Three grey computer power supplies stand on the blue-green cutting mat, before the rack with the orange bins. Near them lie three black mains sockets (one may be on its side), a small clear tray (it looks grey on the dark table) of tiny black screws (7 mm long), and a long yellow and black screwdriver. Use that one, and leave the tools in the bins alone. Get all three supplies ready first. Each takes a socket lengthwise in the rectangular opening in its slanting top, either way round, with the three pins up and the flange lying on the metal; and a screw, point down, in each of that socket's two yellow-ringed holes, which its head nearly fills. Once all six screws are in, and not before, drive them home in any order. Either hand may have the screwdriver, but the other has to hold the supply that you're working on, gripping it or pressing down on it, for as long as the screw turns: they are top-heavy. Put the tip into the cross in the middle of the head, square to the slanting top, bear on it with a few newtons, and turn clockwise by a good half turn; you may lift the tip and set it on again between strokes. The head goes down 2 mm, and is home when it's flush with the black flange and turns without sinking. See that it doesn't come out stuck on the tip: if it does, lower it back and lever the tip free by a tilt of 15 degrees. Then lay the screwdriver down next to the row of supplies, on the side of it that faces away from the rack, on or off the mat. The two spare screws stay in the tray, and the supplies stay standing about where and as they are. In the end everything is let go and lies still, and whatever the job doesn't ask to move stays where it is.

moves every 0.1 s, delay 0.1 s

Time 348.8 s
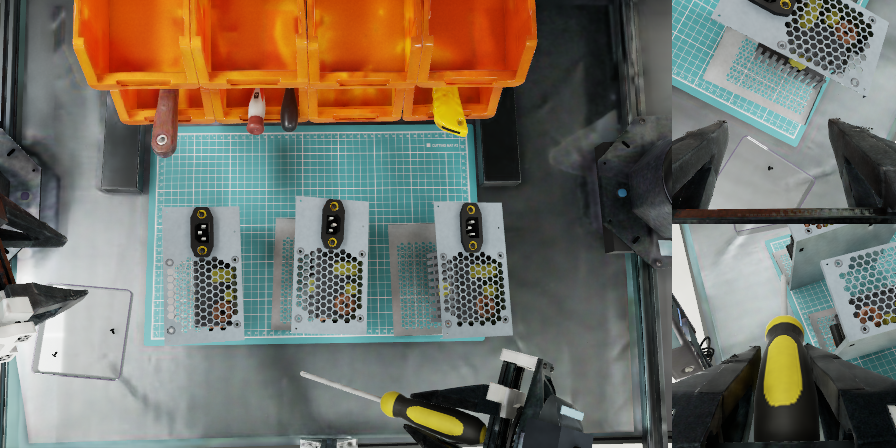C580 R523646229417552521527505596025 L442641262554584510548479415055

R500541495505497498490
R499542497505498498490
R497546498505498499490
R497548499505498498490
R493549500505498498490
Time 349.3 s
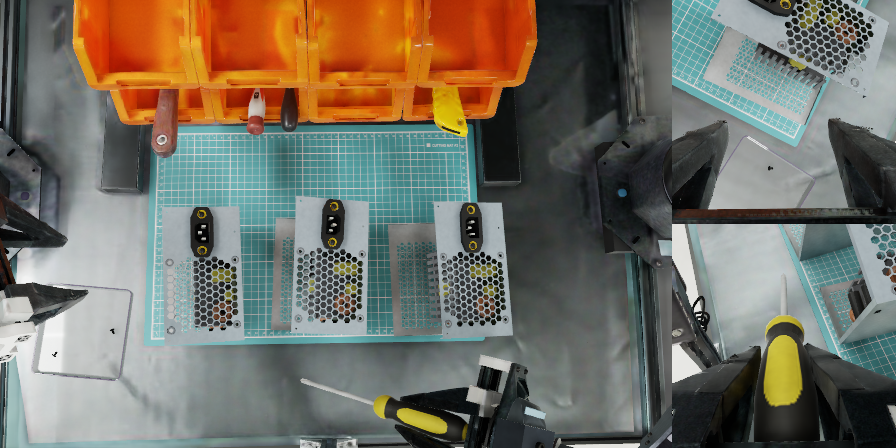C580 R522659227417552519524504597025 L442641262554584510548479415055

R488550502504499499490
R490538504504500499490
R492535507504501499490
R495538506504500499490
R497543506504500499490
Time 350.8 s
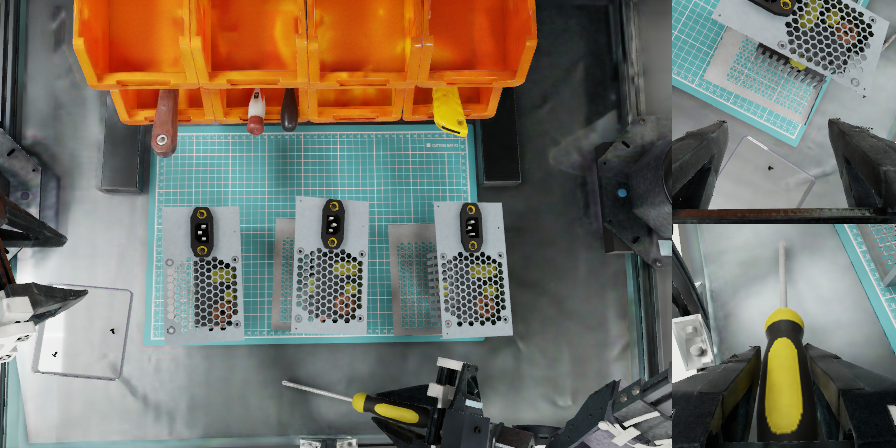C580 R519690224416552517522503598025 L442641262554584510548479415055

R501522510504502498490
R500521509503501499490
R500518509503501499490
R500516509503501499490
R500514510504501499490
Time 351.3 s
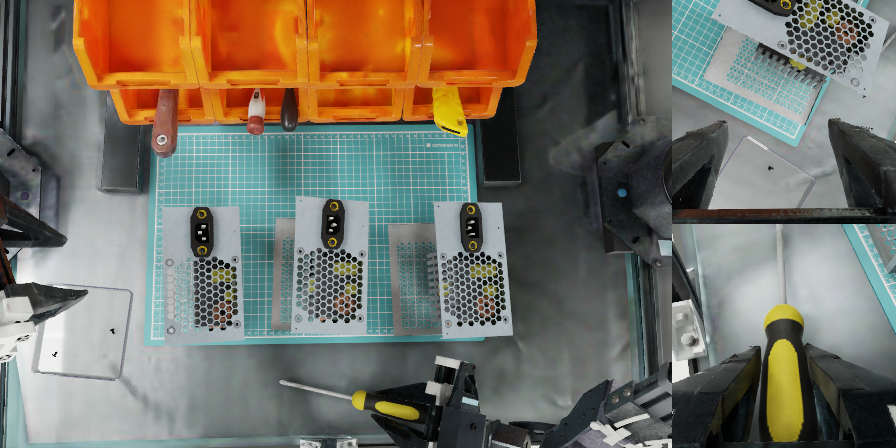C580 R519694225417553517522503598025 L442641262554584510548479415055

R500513509504501499490
R500512510504502499490
R500512509503502499490
R500509508502502499490
R500506507
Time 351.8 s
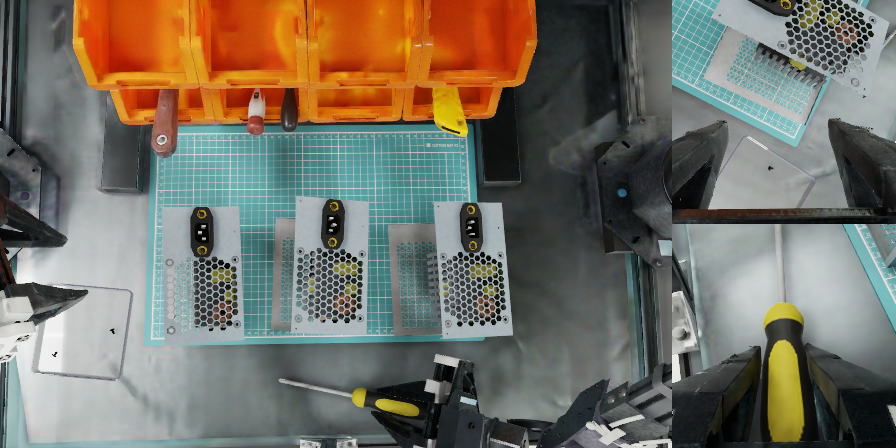C580 R519696225417553518522501598025 L442641262554584510548479415055

R500503505
R500502502
hold
hold
hold
R501501501500500499522
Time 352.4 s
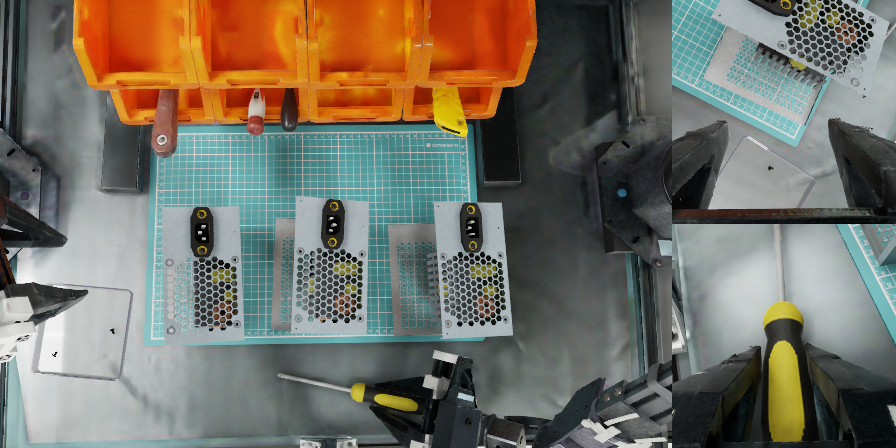C580 R519697227417553520523500597025 L442641262554584510548479415055

R501501501500500499522
R501500500500500500518
R500498498
R500498498
R500498497
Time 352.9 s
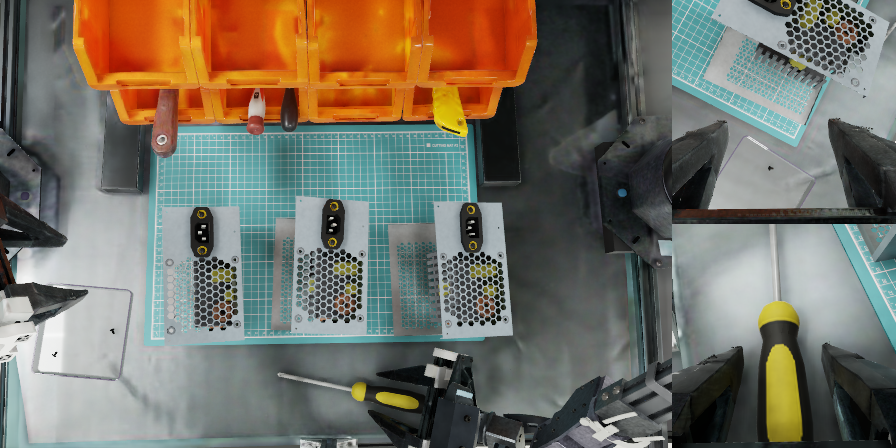C580 R519697228418553520524500597045 L442641262554584510548479415055

R500498498
R500486497
R500474497
R503460496499500501511
R506451494499500502511
R513447493499499501507
R517446492
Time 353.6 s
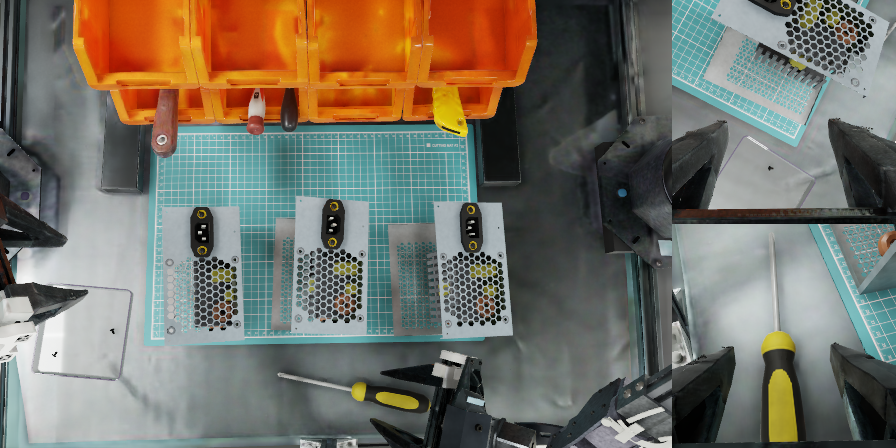C580 R520684227418552521524498597055 L442641262554584510548479415055

R513463494
R507481496
R503493498
R502494497
R502494497
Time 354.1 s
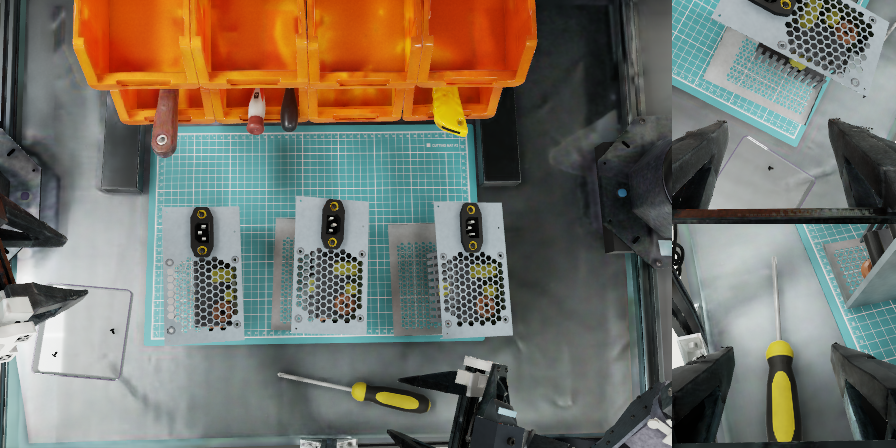C580 R523676227418553521524499597056 L442641262554584510548479415055

R502495497
R501498497
R500499498
hold
hold
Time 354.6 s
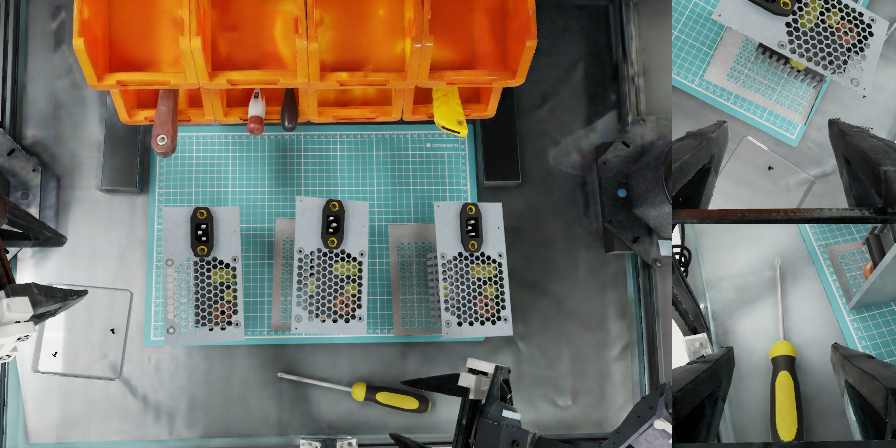C580 R524675226417553520523500597056 L442641262554584510548479415055

hold
hold
hold
hold
hold
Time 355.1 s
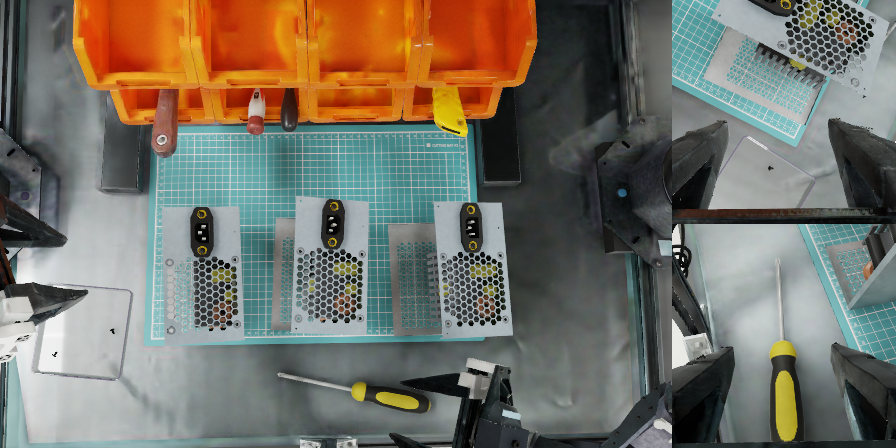C580 R524675226417553520523500597056 L442641262554584510548479415055

hold
hold
hold
hold
hold
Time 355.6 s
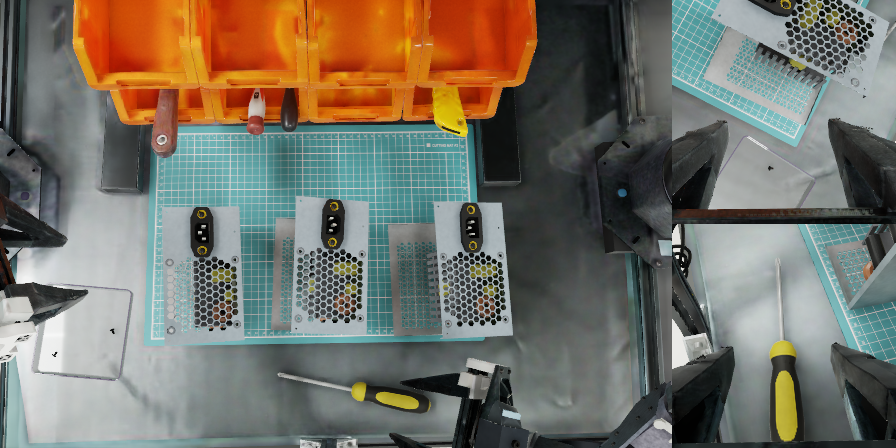C580 R524675226417553520523500597056 L442641262554584510548479415055

done
